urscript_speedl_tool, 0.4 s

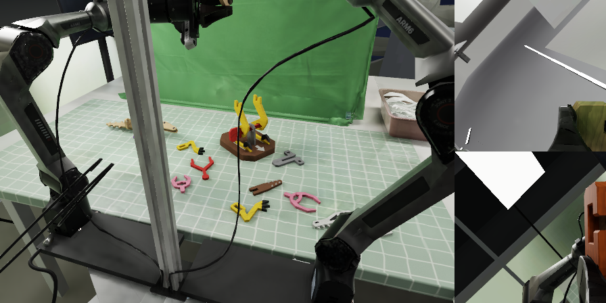R -72 -39 560, -83 -2 55, 41 64 65, 8. L -1 73 722, 100 -4 -6, 2 -71 70, 24. Camera 531, 0 54 84, 100 0 0

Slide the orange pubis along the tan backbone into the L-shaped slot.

speedl(in_tool([0.003, 0.008, -0.007, 0.00, 0.00, 0.00]), a=5) # right
rq_move(255) # right
speedl(in_tool([0.004, 0.004, 0.000, 0.00, 0.00, 0.00]), a=5) # left
rq_move(255) # left
